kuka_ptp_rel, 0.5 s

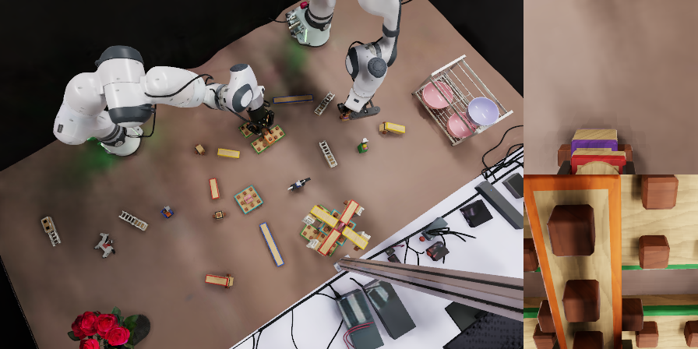R joints 42 38 25 -111 -73 137 -62, 317 37 46, 50 3 -87, -7 100 0, 32. L joints -2 11 -14 -147 3 159 1, 438 402 64, 1 -3 -100, -33 -94 3, 31. Camera 724 -233 1329, -19 12 -97, 53 85 0

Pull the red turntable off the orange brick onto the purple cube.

R: GRIP(0.0)
L: PTP_REL {A1 -0.08, A2 0.08, A3 0.11, A4 0.06, A5 0.08, A6 0.03, A7 -0.08}
L: GRIP(0.0)
